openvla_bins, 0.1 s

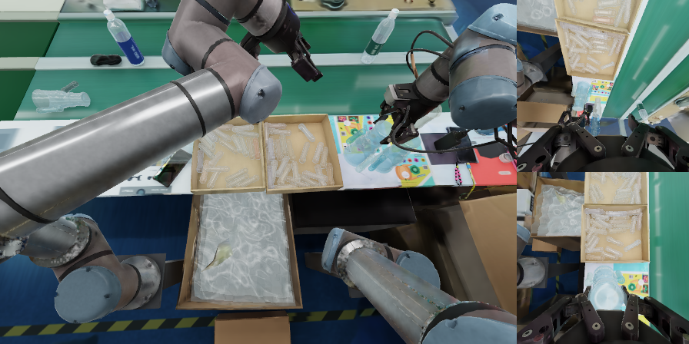R 365 -119 607, -8 37 93, -6 -93 36, 63. L 131 -261 494, 68 12 73, -21 -92 34, 87. Camera 755, 2 -36 -93

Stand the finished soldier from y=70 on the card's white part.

128 127 128 128 128 128 67 128 128 128 128 128 128 255
